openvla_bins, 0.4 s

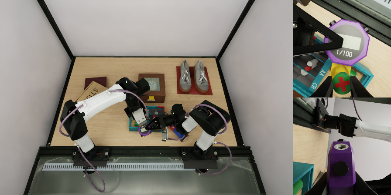R 7 166 864, -94 31 -11, -2 -38 -92, 24. L -34 113 842, 25 71 66, -86 48 -19, 23. Camera 961, 1 -50 -86

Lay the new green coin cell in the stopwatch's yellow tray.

128 128 128 128 128 128 0 130 133 136 128 128 128 0
